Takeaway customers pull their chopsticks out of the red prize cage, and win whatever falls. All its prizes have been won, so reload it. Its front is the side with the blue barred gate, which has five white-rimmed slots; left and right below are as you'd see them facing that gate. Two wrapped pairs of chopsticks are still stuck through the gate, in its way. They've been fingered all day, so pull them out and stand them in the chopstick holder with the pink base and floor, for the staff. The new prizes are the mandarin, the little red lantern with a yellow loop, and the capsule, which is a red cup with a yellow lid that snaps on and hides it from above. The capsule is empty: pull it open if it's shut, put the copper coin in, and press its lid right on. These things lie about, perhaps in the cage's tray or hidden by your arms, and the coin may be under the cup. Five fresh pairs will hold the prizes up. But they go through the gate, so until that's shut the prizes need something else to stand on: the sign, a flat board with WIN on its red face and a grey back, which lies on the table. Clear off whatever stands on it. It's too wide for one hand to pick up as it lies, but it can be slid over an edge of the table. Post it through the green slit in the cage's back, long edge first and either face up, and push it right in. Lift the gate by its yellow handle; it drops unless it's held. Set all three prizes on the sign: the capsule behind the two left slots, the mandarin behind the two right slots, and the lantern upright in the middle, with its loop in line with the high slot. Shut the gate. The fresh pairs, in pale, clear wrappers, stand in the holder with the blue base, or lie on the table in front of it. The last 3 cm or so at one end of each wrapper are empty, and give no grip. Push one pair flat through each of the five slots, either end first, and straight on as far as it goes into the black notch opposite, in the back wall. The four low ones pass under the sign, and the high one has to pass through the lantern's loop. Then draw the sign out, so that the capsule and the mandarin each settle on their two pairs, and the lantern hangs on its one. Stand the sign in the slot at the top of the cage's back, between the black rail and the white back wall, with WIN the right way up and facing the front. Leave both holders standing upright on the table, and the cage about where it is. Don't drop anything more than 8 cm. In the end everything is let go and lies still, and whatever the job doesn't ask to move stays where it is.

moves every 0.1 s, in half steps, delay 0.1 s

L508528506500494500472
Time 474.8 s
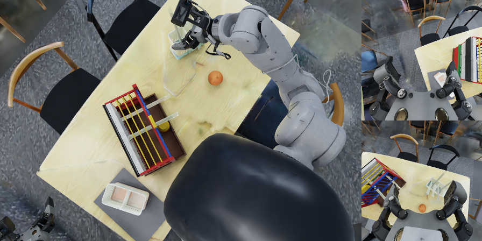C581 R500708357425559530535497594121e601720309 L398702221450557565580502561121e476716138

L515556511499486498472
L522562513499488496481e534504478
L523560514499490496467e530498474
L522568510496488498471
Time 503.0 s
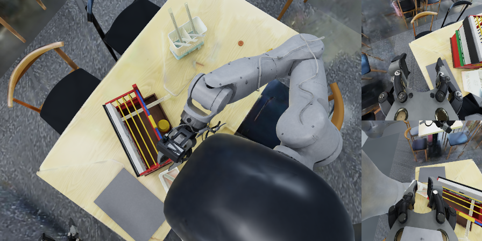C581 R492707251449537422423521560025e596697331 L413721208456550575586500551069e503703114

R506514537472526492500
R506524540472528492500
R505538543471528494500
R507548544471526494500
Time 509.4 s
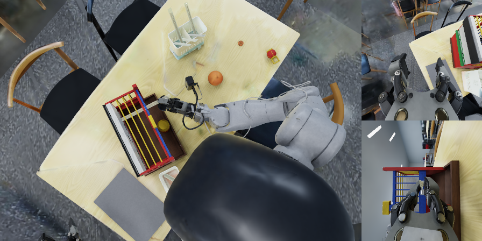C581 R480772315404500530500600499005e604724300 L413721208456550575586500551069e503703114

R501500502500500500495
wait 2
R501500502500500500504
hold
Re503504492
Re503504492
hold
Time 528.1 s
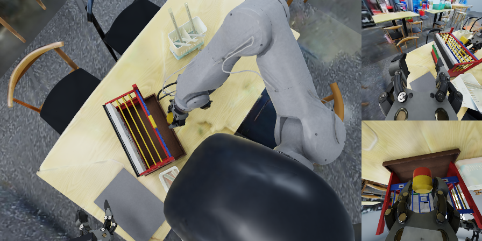C581 R495763295472594479535490407051e544632323 L438723224468514594594498533069e526710124

R497436497483502499490 L546506529518508506500e511496501
R490422498482504500490 L556510534522512504500e505494496
R490444501490502501490 L541512523513510502500
R492444499490502501490 L539510524513508502500
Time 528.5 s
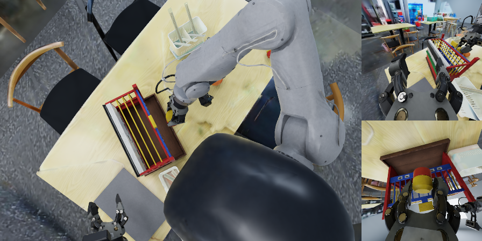C581 R494751295473592470534480408051e552625323 L447724229473501596596499527069e528710125

R496434493483502499490 L546504529518510508500
R492420497482504500490 L554510535521512506500e489504499
R490444501489502502490 L537506524514508504500e481498490
R490444501489502502490 L539508524512510505500
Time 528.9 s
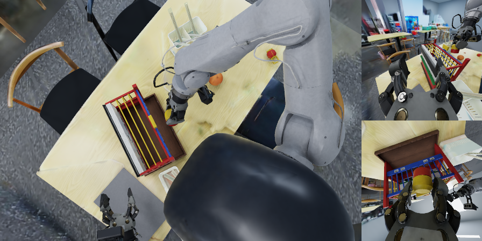C581 R494739293474588461533470411051e559620322 L456725235480488597598500520069e528711126

R495434494484502500490 L546506529518510508500
R490422498484504500490 L554510535521512506500
R493444501490502501490 L537506524514508504500
R498448489486502502490e536498505 L536504527514508504500
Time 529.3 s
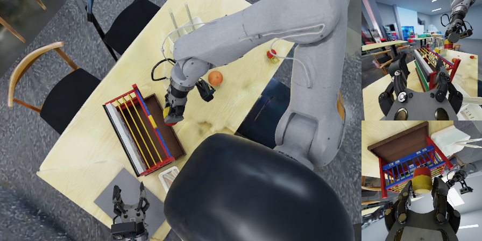C581 R494727292475584452531460414051e565617322 L465726240487475596599503514069e525714128

R508442469479502500490e543500507 L547504530519510507500
R508432461476504500490 L558508537522512507500
R506456476487502501490 L534506524514508504500
R507474462487500501490 L511502509
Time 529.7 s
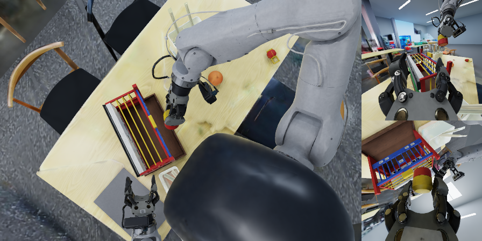C581 R495718287475578443529450419051e571617322 L473726245494464593599506509069e524717131

R511480440480502499490
R515478426475502498490
R509486452484500500490
R480490465486500499490
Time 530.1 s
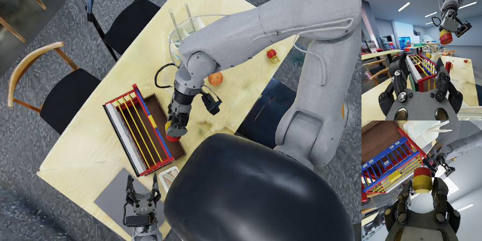C581 R497714275475570433527439426051e571617323 L473726246495462593599506508069e523718132

R452488463483502499490
R439488457480500499490e444532514
R461494470486500499490e464526513
R458496473486500499490
